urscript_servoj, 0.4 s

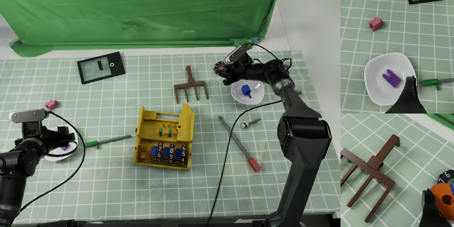R joints -5 130 -99 56 43 -83, 560 -209 79, 51 52 -69, 71 -70 0, 29. L joints 7 54 -41 -1 41 1, 264 326 197, 64 8 -76, 12 -99 0, 52. Camera -1 -1 860, 44 0 -90, 0 -100 0
servoj([-0.0877, 2.2775, -1.7228, 0.9740, 0.7483, -1.4517]) # right
rq_move(180) # right
servoj([0.1279, 0.9500, -0.7183, -0.0158, 0.7167, 0.0233]) # left
rq_move(123) # left

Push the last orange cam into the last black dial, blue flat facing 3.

servoj([-0.0966, 2.3342, -1.7855, 1.0051, 0.6937, -1.6590]) # right
rq_move(255) # right
rq_move(120) # left
